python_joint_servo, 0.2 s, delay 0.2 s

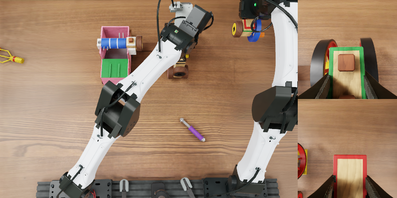R joints -4 126 134 -68 -2 -2, 528 -290 247, 50 -1 -86, -4 -100 -1, 31. L joints -40 144 137 -45 -25 -30, 528 -86 147, 70 -2 -72, -1 -100 2, 31. Camera 20 23 905, 32 0 -95, -2 -100 -1
right.servo_j([-0.073, 2.195, 2.346, -1.193, -0.040, -0.039])
right.gripper.move(0.031)
left.servo_j([-0.695, 2.514, 2.383, -0.785, -0.437, -0.531])
left.gripper.move(0.031)

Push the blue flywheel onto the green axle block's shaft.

right.gripper.move(0.000)
left.servo_j([-0.684, 2.507, 2.352, -0.791, -0.403, -0.513])
left.gripper.move(0.000)
